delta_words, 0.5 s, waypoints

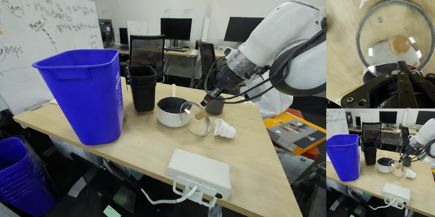R 169 258 459, -38 88 30, -64 -1 -77, 0. Camera 397, 1 53 85, 100 -2 0

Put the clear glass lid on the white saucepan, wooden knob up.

R right 32 up 10 near 27 tipaway 3 cw 1 tipleft 4 close 1
